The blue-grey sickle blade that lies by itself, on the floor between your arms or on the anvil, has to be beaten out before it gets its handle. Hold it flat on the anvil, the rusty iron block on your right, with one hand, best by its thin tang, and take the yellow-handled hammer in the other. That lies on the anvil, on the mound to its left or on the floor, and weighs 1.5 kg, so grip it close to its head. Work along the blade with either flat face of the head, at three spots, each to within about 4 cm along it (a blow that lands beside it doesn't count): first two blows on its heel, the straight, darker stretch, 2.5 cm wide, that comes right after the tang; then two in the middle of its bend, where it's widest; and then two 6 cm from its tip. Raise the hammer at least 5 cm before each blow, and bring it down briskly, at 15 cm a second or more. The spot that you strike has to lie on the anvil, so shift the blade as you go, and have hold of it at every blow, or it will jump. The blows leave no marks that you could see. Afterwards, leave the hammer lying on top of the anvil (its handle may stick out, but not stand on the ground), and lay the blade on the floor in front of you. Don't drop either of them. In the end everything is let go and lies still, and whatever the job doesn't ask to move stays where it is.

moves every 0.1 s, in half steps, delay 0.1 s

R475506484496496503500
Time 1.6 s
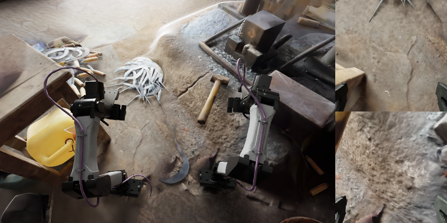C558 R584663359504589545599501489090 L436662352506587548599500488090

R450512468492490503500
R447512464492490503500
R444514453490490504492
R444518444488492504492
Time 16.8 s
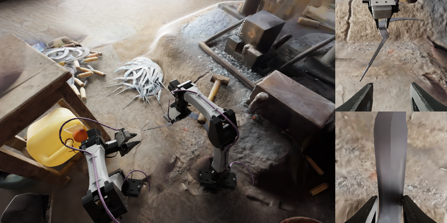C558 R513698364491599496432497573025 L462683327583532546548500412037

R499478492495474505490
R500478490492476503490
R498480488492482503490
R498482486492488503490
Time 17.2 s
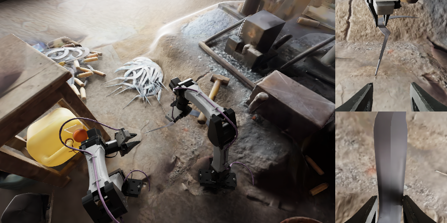C558 R513696366491599495424496565025 L462683327583532546548499412037

R497486480492494503490
R497484480492498503490
R497486482492498503490
R497486482492498503490
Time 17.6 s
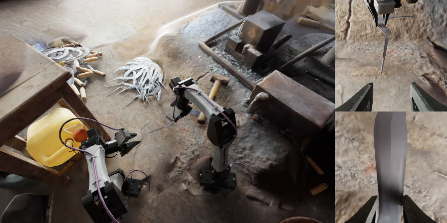C558 R513696366491599494422496562025 L462683327583532546548499412037

R496486487494500503490
R496488490
R499494494
R499498496
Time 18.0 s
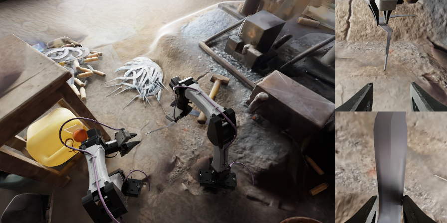C558 R513695364489599492421497562025 L462683327583532546548499412037

hold
hold
hold
L505504503
L511506508
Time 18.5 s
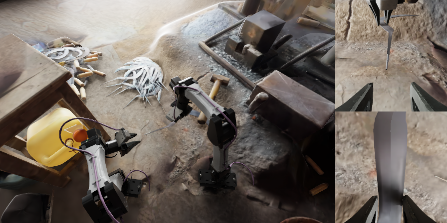C558 R513695364489599491421497562025 L462683328583532546548500412037

L521508515498502502500
L522508523
L524508533496498503494
L525510540496494503494
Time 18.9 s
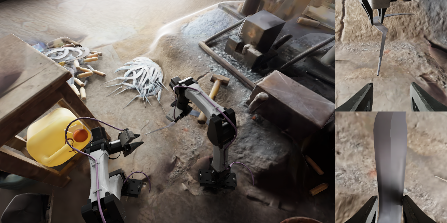C558 R513695364489599491421497562025 L466685327584533543545500411037

L530506548499494504493
L529502552501492504500
R496498499 L523494551502490502500
R484496490497498507490 L520492547506492501500
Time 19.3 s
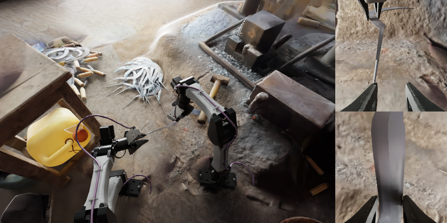C558 R516695366492599493422498563025 L472688330584536540543499410028

R475496484495496509490 L519488543508494501500
R470496479494494511490 L521484539512498500500
R465496473490494514490 L520478537516500499500
R461496470488494516490 L522474533520502497500
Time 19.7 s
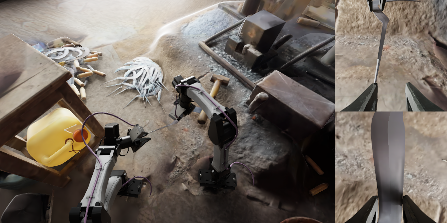C558 R519695369497600498423499564025 L475691334582541541548493412028

R458496466486494516490 L517470530522504496500
R455496463485492519490 L519468529522504496500
R453494461483492521490 L523468529522506496500
R451496459483492521490 L525468526524506498500
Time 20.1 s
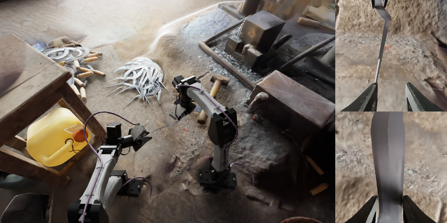C558 R520695370499600499424500565025 L476692335581541542549492413028

R448494458483492521490 L520466525524508496500
R444494455482490523490 L518462521524508496500
R444494455482490523490 L517460519525508494500
R442494453482490523490 L515460520525508494500
